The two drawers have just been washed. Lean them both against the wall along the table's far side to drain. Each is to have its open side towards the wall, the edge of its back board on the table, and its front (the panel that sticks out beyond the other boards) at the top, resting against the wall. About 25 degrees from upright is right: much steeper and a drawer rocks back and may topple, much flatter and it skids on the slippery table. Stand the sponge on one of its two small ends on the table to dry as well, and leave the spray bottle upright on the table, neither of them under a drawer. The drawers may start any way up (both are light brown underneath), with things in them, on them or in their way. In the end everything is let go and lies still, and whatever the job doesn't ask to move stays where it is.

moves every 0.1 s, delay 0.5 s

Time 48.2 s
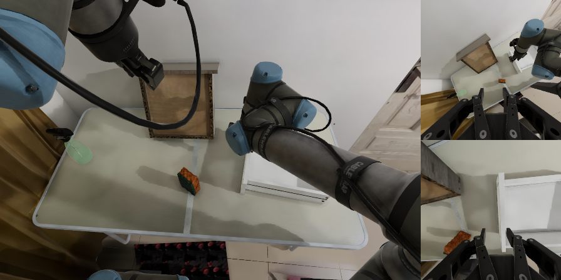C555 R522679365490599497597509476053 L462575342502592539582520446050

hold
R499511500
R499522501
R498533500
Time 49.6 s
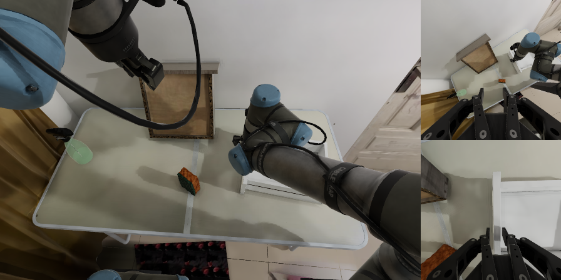C555 R524694367493600502597508478032 L462575342502592539582520446050

R500500500500500500470
R500500500500500500485
R499500500500500500485
R499500500500500500485
R500492497501498503490
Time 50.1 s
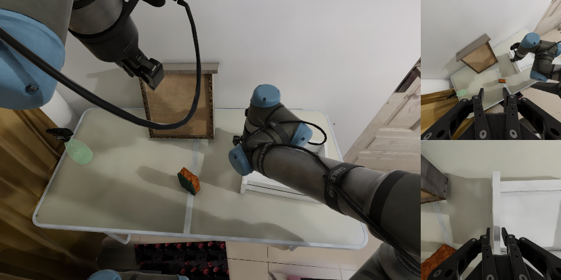C555 R524694366493600501597508478023 L462575342502592539582520446050

R501485494501496506490
R503470488502493512490
R504462484503492516490
R508451479503489521490
R511447477503488523490
R516444475502486526490
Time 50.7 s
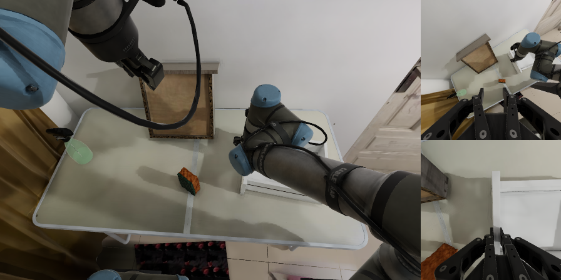C555 R524693366491600502597509480015 L462575342502592539582520446050

R519445474501485526490
R524448475499484527490
R526450477498483527490
R528451481497483527490
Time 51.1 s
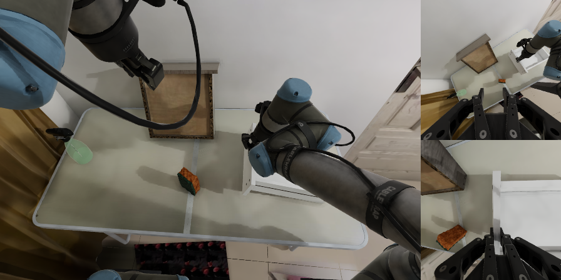C555 R526679359470595502595530491015 L462575342502592539582520446050

R528450483496483526490
R528458488495484523490
R528466490494484521490
R527477494493483520490
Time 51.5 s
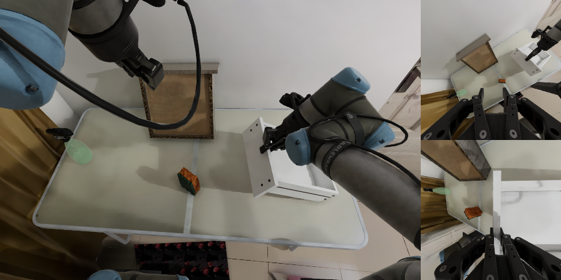C555 R535658349438578491577563509015 L462575342502592539582520446050

R527481495492483520490
R528487498490481520490
R529491500489479519490
R527496503488477518490
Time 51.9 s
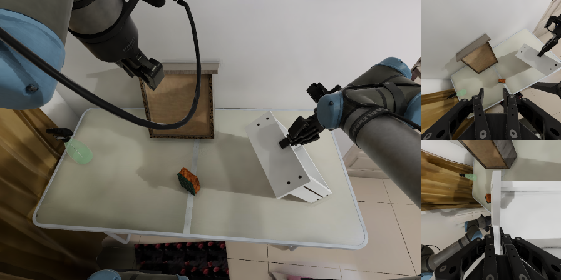C555 R544643343423557473555582517015 L462575342502592539582520446050

R525499505487476516490
R519502506487477513490
R515503506488477511490
R508505504492483507490
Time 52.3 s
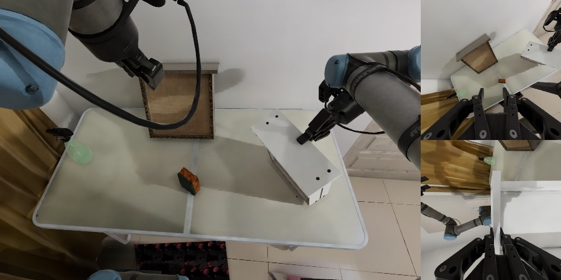C555 R554637342420533450528594517015 L462575342502592539582520446050

R505507503495488504490
R501505501498495501490
R500502501
hold
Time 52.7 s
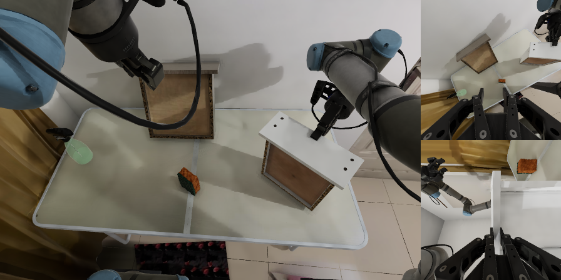C555 R563637343435508424506600506015 L462575342502592539582520446050

hold
hold
hold
R500500500499500501490
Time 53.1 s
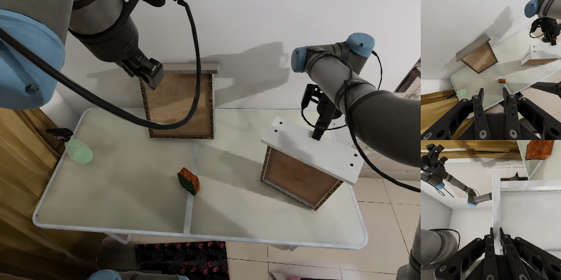C555 R564639344446500416501600500015 L462575342502592539582520446050

R500502500
R500503500498500501490
R500503500
R500503500498500501490
R500503500
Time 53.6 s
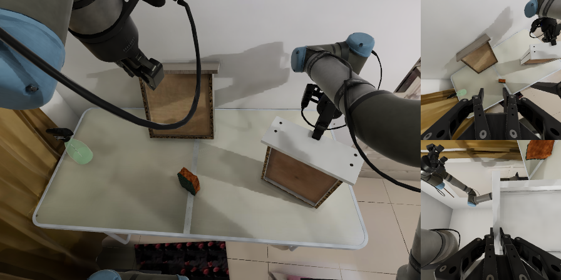C555 R564639344446500416500600500015 L462575342502592539582520446050

R500503499498500502490
R500503499
R501501500498500501535
R501501501499500500535
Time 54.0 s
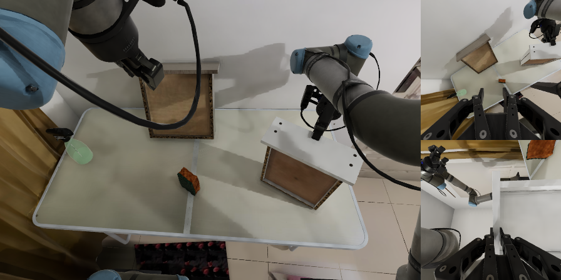C555 R564639344446498416499600498015 L462575342502592539582520446050

R501500501499500500535
R501501500500500500523
R501501500500500500510
hold
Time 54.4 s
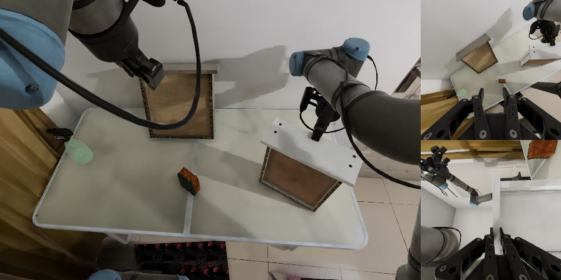C555 R564640344446496416498600496015 L462575342502592539582520446050

hold
R506501509 L510504498503502498500
R512501518 L519508495506504496500
R525500531 L537514490512507492500
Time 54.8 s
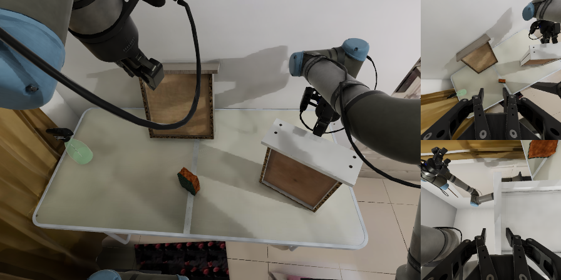C555 R564640344446495416498600495050 L462575342502592539582520446050

R533500536 L547518487516509490500
R549498519 L560524484520513490500
R560497497 L563528483522515491500
R568495476 L565533482524517494500
R567494471 L563535482525517496500
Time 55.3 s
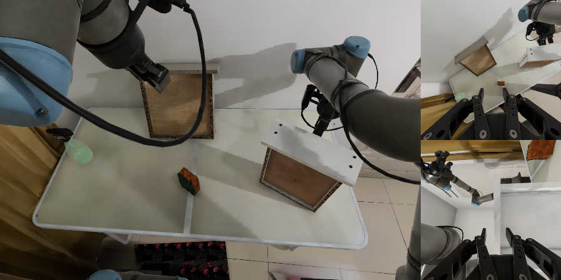C555 R567640349446495416497600495050 L467577341506590543581521445050

R567494467 L560538483526518501500
R567494467 L557539483527518503500
R567494467 L552542485527517507500
R566494468 L549543486527516509500
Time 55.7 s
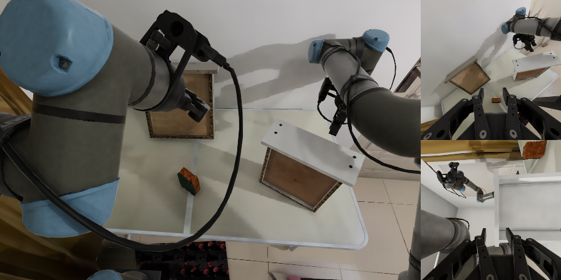C555 R585640353446494416497600495050 L488586336525575562574527438050

R558495472 L544544488527514513500
R550495476 L542545488527513515500
R535497483 L539545489528512516500
R526498487 L538545489528511517500
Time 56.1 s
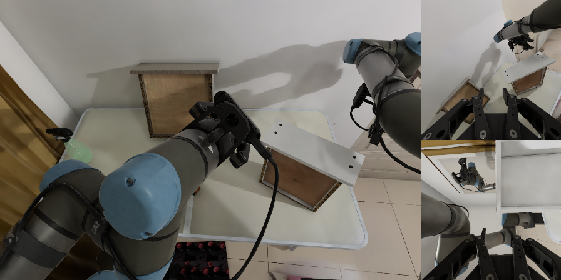C555 R613637341446494416497600495050 L512601329542548577557552436050

R512500494 L537546489529509518500
R505500498 L538546489529507519500
L534543490526505517500
L531536491523504515500
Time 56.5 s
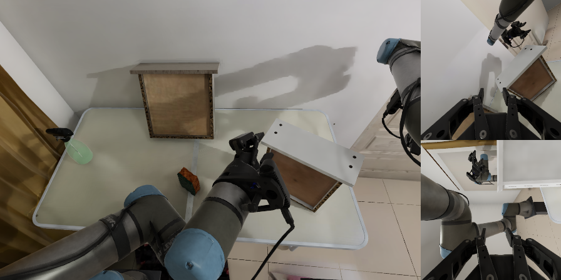C555 R631636332446495416497600495050 L526615325548531582538577449050

L522526494517502510500
L516519496513501507500
L507509498506500503500
L503503499
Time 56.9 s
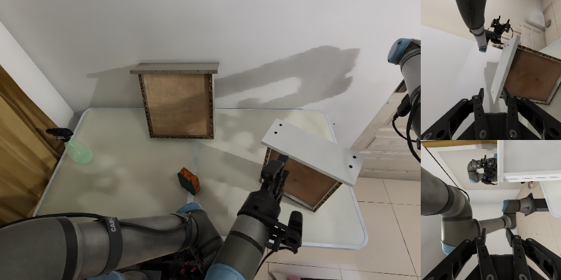C555 R635635330446495416497600495050 L541633321553510584510598482050

hold
hold
hold
hold
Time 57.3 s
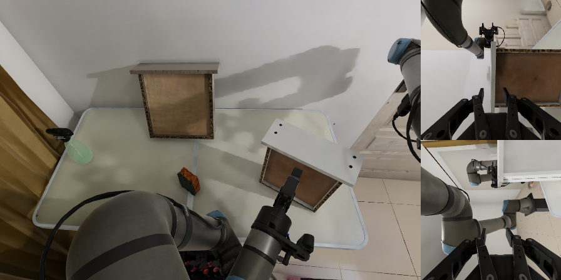C555 R635635330446495416497600495050 L548640319555501584501600499050

L506499509
L512498518500501500500
L519498527
L521500530
L518501526500501500483
L514501520500501500483
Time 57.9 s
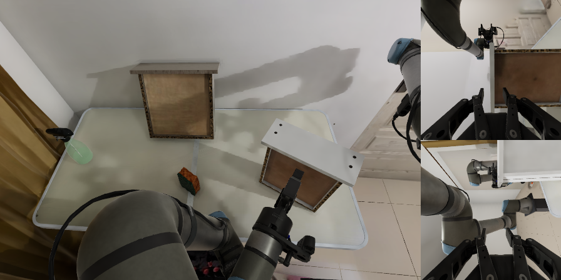C555 R635635330446495416497600495050 L548641319555500584500600500050

L507501509500500500485
L504501504
hold
hold
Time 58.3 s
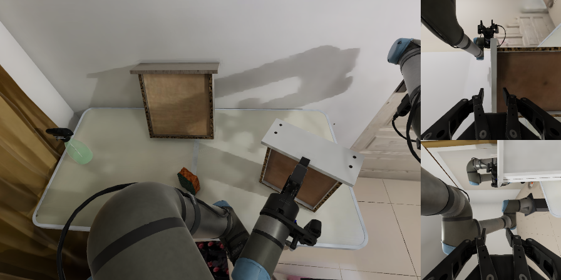C555 R635635330446495416497600495050 L555640330555500583500600500048

hold
L500500500500501500467
L500500500500500500467
L499500500500500500470
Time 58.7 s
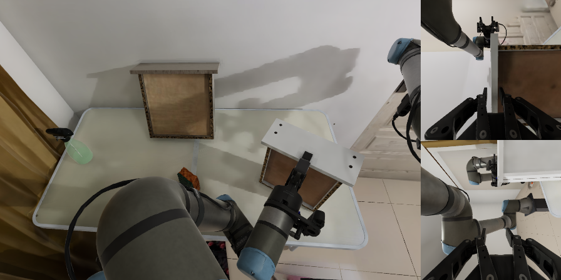C555 R635635330446495416498600495050 L557640332555500583500600500033

L499499499500500500485
L499499500500500500485
L499499500500500500485
L504496508497500502490
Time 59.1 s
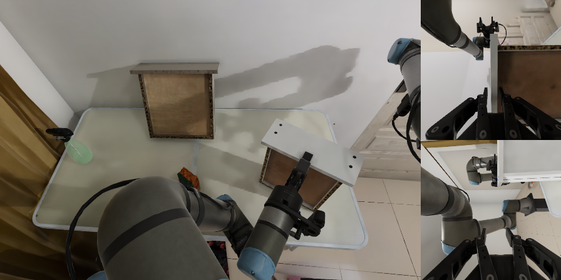C555 R635635330446495416498600495050 L557640332556500583500600500023

L510494515494500504490
L518488527490500507490
L521484532488500508490
L523482542487497508490
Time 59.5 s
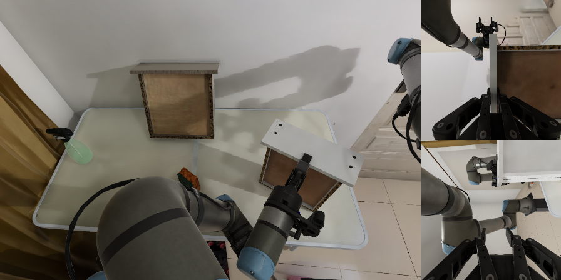C555 R635635330446495416498600495050 L557640332556501583500600499015

L522482547488494507490
L517488554490490506490
L512493556491488505490
L506497559494486503490
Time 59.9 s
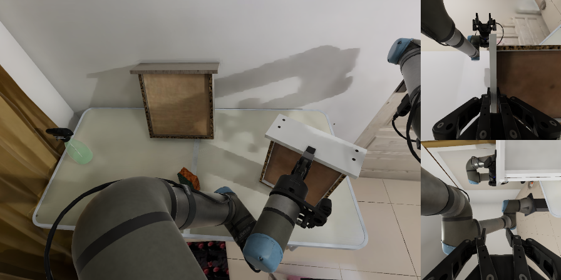C555 R635635330446495416498600495050 L562638340555515582491599488016

L504499560495485502490
L500499560497485501490
L499499560497485500490
L497498560499486500490
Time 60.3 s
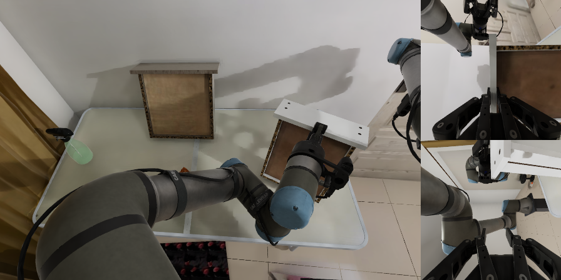C555 R635635330446495416498600495050 L569634358545531584485595473016

L496498560499486500490
L496498560500488500490
L496499560500489499490
L496500555500492499490
